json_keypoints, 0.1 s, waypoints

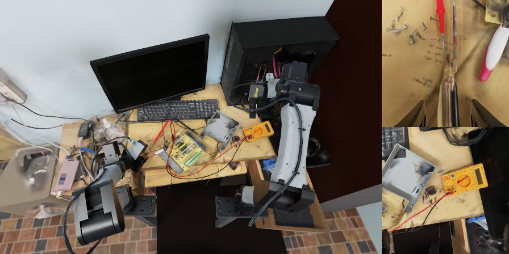R 274 -278 305, 44 -1 -90, 0 -100 1, 98. L 218 204 14, 58 -39 -71, -56 -83 1, 40. Camera -145 -8 893, 51 -1 -86, 1 -100 2
{"right": {"points": [221.3, -276.5, 412.9, 274.1, -218.6, 304.5, 274.3, -336.8, 305.8]}, "left": {"points": [148.4, 251.5, 99.4, 201.2, 179.2, 14.0, 234.5, 228.9, 13.5]}}

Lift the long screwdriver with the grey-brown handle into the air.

{"left": {"points": [148.2, 252.5, 98.9, 200.0, 181.9, 11.7, 232.4, 231.4, 10.9]}}
